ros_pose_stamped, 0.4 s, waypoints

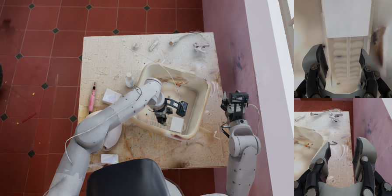R 467 -407 220, 97 -1 -23, -1 -100 0, 41. L 412 -140 39, -24 -32 -92, -95 28 15, 60. Camera 76 -43 1206, 36 0 -93, -3 -100 -1
right_pose: {position: {x: 0.4667, y: -0.4074, z: 0.2202}, orientation: {x: 0.783, y: -0.003, z: 0.621, w: 0.003}}
right_gripper: {position: 0.0413}
left_pose: {position: {x: 0.4120, y: -0.1404, z: 0.0394}, orientation: {x: 0.597, y: -0.776, z: 0.054, w: 0.198}}
left_gripper: {position: 0.0601}

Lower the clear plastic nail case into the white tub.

right_pose: {position: {x: 0.4667, y: -0.4072, z: 0.2200}, orientation: {x: 0.784, y: -0.002, z: 0.621, w: 0.003}}
right_gripper: {position: 0.0399}
left_pose: {position: {x: 0.4198, y: -0.1332, z: 0.1096}, orientation: {x: 0.596, y: -0.783, z: 0.055, w: 0.173}}
left_gripper: {position: 0.0553}
